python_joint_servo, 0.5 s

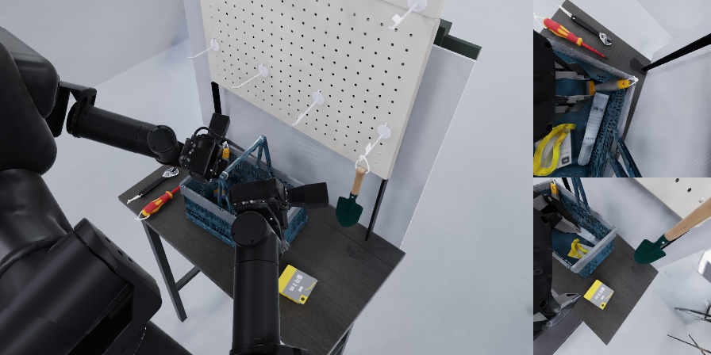R joints -14 -33 36 -112 -109 0 -83, 448 -153 211, 41 0 -91, -67 -68 -30, 106. L joints -46 27 -80 -85 113 1 79, 489 119 128, 39 25 -89, 44 -90 -6, 32. Camera 3 -508 1013, 49 45 -75, 67 -74 0
right.servo_j([-0.243, -0.574, 0.636, -1.954, -1.896, 0.007, -1.446])
right.gripper.move(0.106)
left.servo_j([-0.808, 0.474, -1.393, -1.475, 1.979, 0.021, 1.376])
left.gripper.move(0.032)

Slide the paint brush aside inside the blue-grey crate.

right.servo_j([-0.430, -0.362, 0.701, -1.676, -1.997, -0.134, -1.531])
left.servo_j([-0.791, 0.406, -1.426, -1.283, 1.942, 0.016, 1.256])
left.gripper.move(0.031)
